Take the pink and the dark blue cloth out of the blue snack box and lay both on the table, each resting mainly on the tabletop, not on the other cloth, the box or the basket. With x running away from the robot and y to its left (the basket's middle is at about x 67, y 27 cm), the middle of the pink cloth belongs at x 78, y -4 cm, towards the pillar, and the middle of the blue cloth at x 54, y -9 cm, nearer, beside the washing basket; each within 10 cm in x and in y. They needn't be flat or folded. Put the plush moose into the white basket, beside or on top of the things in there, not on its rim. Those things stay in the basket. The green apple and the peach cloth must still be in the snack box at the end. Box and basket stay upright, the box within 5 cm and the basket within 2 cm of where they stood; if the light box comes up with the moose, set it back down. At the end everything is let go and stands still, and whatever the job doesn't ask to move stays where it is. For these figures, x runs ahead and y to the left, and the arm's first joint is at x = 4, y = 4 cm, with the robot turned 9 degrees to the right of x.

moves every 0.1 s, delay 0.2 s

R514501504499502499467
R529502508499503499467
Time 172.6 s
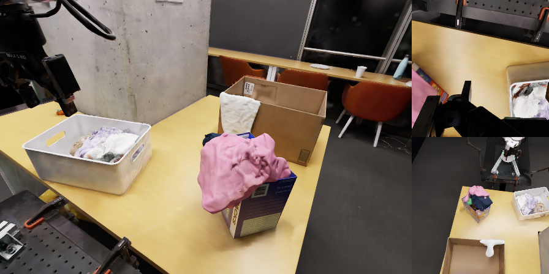C531 R434551343507599511406503535088e369466234

R543503512498505498470
R539502510498504498481
R544502512497504498490
R547502513497504498500
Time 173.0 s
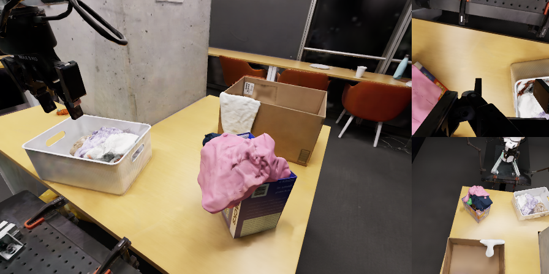C531 R440552345508599511408503538056e371464239

R553501514497505497500
R543501511497504497500
R544502512496504497500
R546502513496504497500
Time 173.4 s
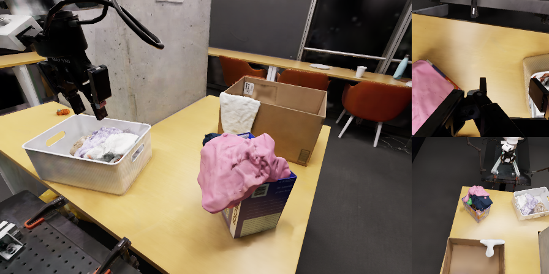C531 R450553348510599510409505541055e375460247

R552501515497505497500
R542501512497505498500
R544502512497505498500
R547502513497505497500
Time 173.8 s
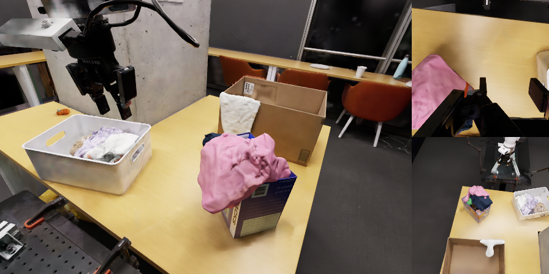C531 R461554352512599507411507544055e381458256

R553501514497506496500
R543501511497505497500
R544502512497505497500
R547502513497506497500
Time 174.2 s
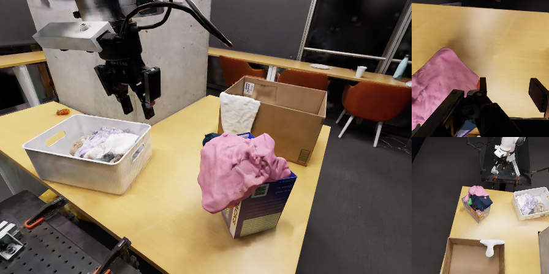C531 R472555355514599505413509548055e387457264

R552502514497506496500
R543502511497505497500
R545503512497505497500
R547503513497506497500
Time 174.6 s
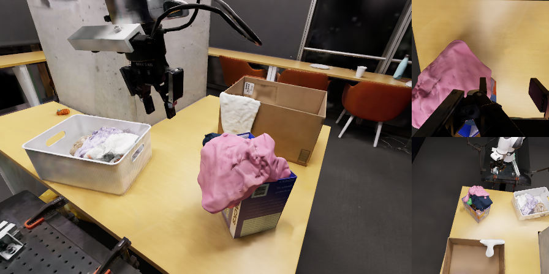C531 R482556358516599503415512551055e394457272

R552503515497506497500
R543502511497505497500
R544504512497505497500
R546505512496506497500
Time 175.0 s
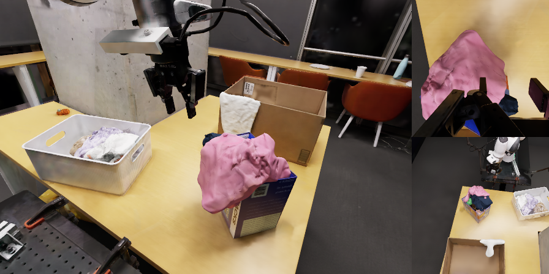C531 R493557362517598502418514555055e400458279

R551504513496506497500
R542503510496505498500
R543505510496505498500
R545505510496506498500
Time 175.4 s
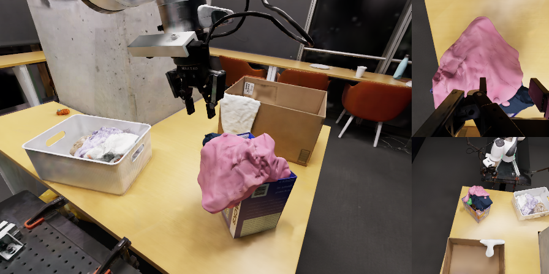C531 R504558366520598500420516558055e407461286

R550505512495507498500
R540504508496506498500
R542505510495506498500
R545506510495506498500
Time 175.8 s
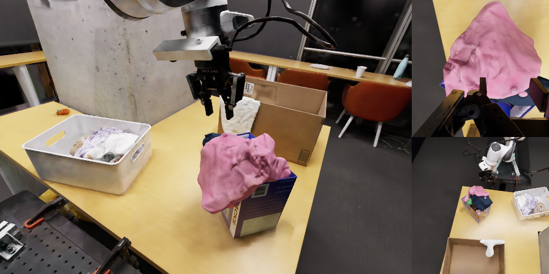C531 R515560369521598498423518561055e414465293

R550506512495506498500
R541505509496505498500
R543506510496505498500
R544507511496506498500
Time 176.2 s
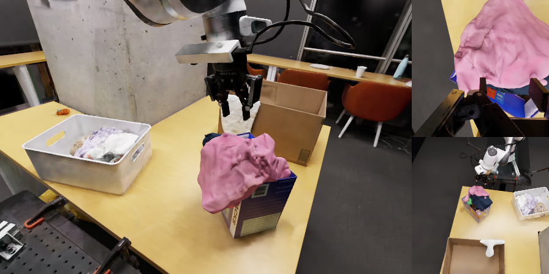C531 R528562373523597495426521564055e422472301

R547507511496507498500
R540506510496506498500
R537507509497505499500
R532506509497505499500
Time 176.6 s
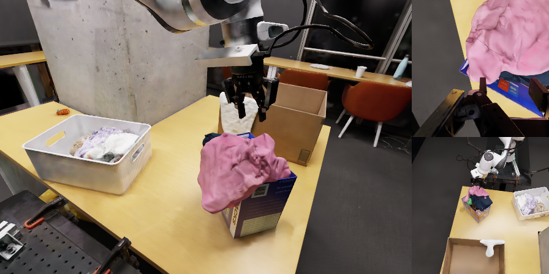C531 R537564375525597492429524567055e428479306

R529504508498504499500
R526503507498504499500
R522503506498504500500
R518503505498504500500
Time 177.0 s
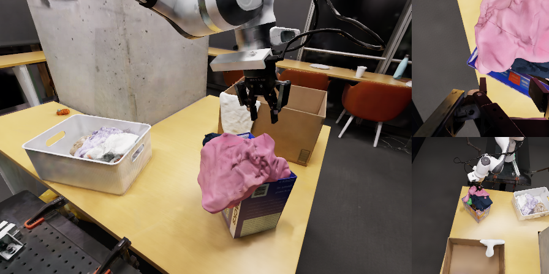C531 R545566377526596490432526568055e433486311

R516502505499503500500
R514502504499503500500
R514502504499503500500
R513502503499503500500
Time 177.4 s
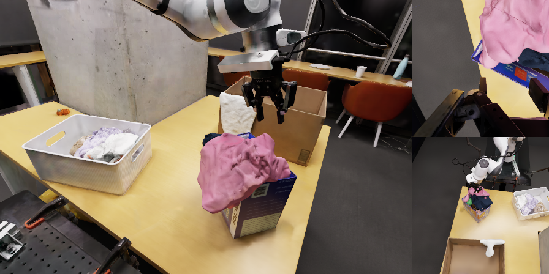C531 R549567379527596488433527569055e437492313

R510502503
R507502502
R504501501
R503500500
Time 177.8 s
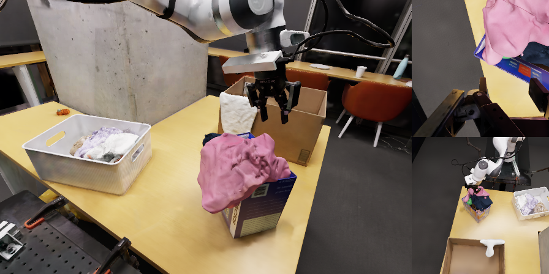C531 R552567380527595487434528569055e439496315

R502499499
R502500499
hold
hold
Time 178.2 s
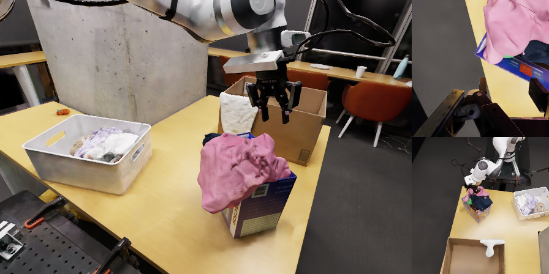C531 R553567380527595486435529570055e440497315

hold
hold
hold
hold
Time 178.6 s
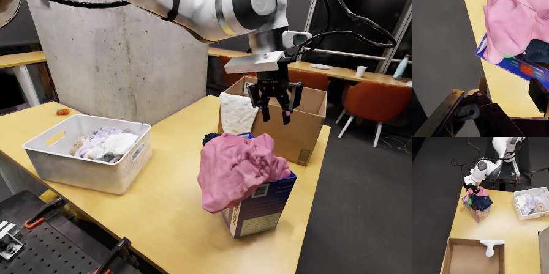C531 R553568380526595486435528571055e440498315

hold
R503513496501501500500
R508527493
R512540490501502499500
R511536492
R512539493
R511540495
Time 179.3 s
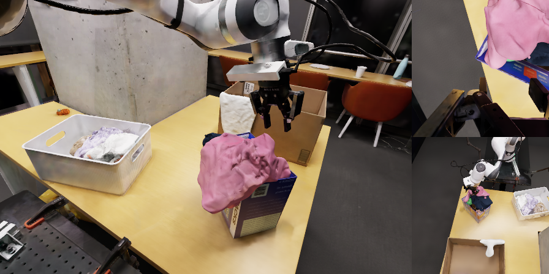C531 R556575378526596486436528572055e442501316

R511540495
R509534496
R509530497
R508525498
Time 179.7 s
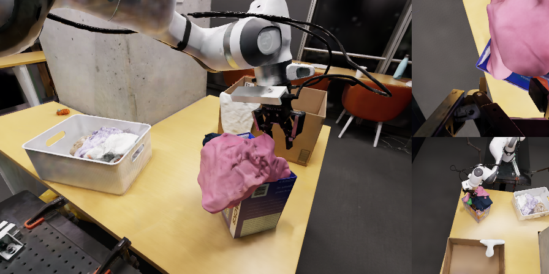C531 R558585376526596486437528572055e444505316

R507522499
R507519500
R507516501
R507513502502499498500
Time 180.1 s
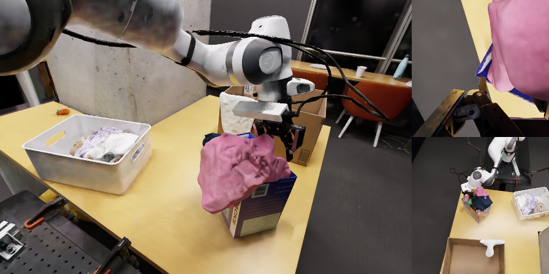C531 R560593374525596485437528572055e446508316

R507511502502499498500
R506510502
R506510502
R506510502
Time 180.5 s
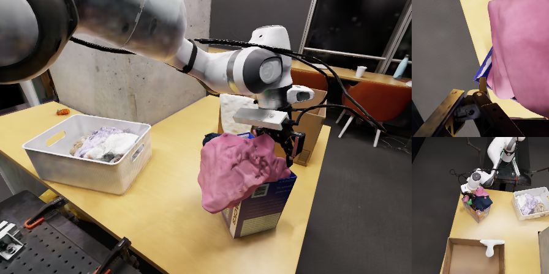C531 R561597374526596486437528572055e447510316

R506508502
R505506503
R504504503
R504502504
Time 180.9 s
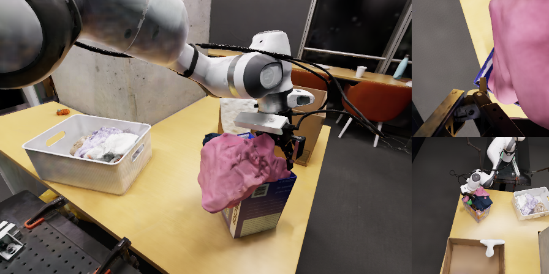C531 R562600373526596486437528573055e447511316

R503502504
R503502503
R502501502
hold
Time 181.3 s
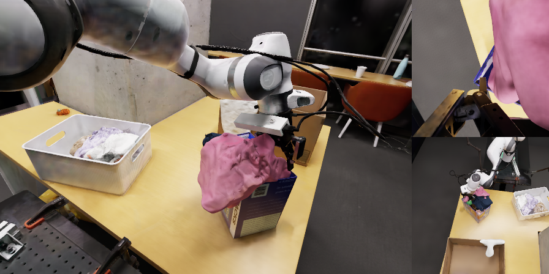C531 R562600374527595487437528573055e448512316

hold
hold
hold
hold
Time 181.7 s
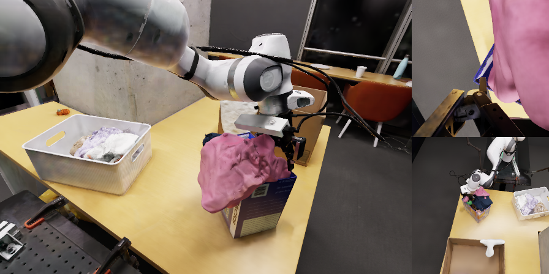C531 R563600374527595487437528572055e448512316

hold
R499500500500499500460
R499500500500499500460
R499500500500499500460
R499500499500499501460
R499500499500500501467
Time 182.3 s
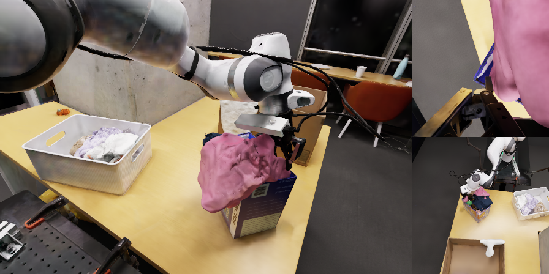C531 R563600375528595487437528572032e448512316

R498500499500500501477
R496502500500500501484
R496502501500499501484
R496502501500499501484
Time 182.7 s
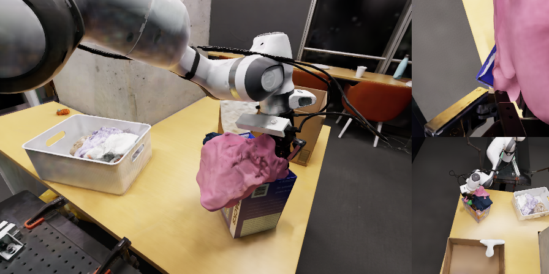C531 R564600374528595488437528573015e448512316

R496502501
R496502500
R497502500
R497502500
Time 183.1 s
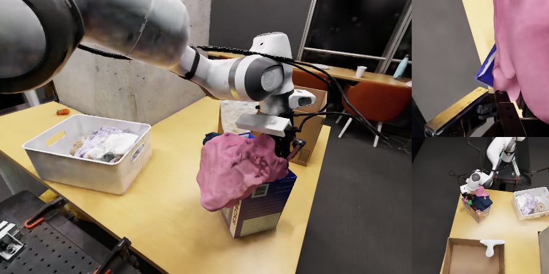C531 R563600374528595488436528572015e448512316

R496490499
R495479499
R493467498
R491456496
R487444493
R484435489
